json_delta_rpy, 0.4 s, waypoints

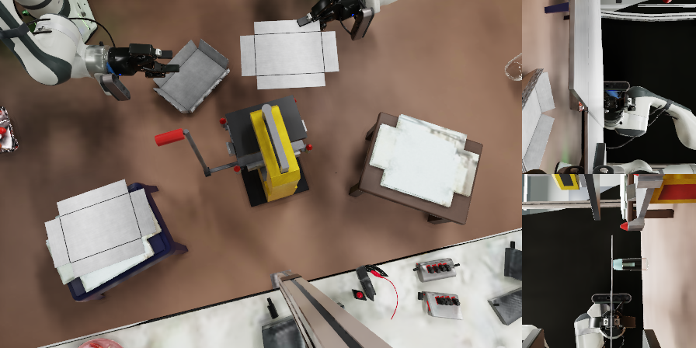R 330 -164 217, 24 97 1, -2 1 -100, 70. L 288 213 209, 20 -98 1, 0 1 100, 3. Camera 872 -43 1078, -20 5 -98, 23 97 0

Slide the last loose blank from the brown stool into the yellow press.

{"right": {"position": {"x": -40.0, "y": 77.4, "z": -6.3}, "rotation": {"roll": -0.9, "pitch": -1.6, "yaw": -2.3}, "grip": 0.80}, "left": {"position": {"x": 14.1, "y": -138.2, "z": 1.0}, "rotation": {"roll": 0.1, "pitch": -2.1, "yaw": 9.7}, "grip": 0.00}}
